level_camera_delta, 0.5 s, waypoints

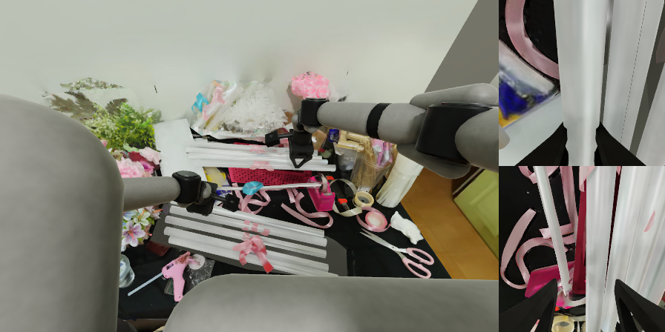R 153 519 537, 0 100 6, 5 -6 100, 50. L -147 620 417, -4 98 21, -22 20 -96, 18. Base. Camera 671, -1 71 70, 100 1 0

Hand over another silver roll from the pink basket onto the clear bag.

R502522504499499499483 L508484500500499499512 B500500500
